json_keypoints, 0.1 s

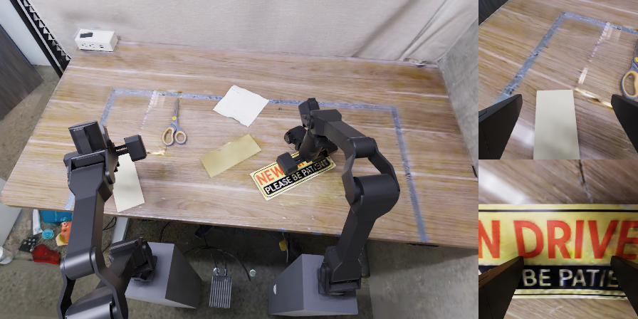R 342 -187 15, 1 1 -100, 53 -85 0, 84. L 280 366 144, 67 30 -68, 40 -92 0, 85. Camera -103 3 838, 48 1 -88, 7 -100 2
{"right": {"points": [340.4, -188.4, 134.7, 314.6, -142.7, 14.9, 369.2, -231.2, 14.5]}, "left": {"points": [199.6, 330.3, 225.0, 301.4, 317.8, 143.3, 258.9, 414.3, 143.8]}}

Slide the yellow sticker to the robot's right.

{"right": {"points": [349.1, -200.1, 132.4, 322.1, -153.9, 12.7, 377.9, -244.0, 12.2]}, "left": {"points": [199.6, 330.3, 225.0, 301.3, 317.8, 143.3, 258.9, 414.2, 143.7]}}
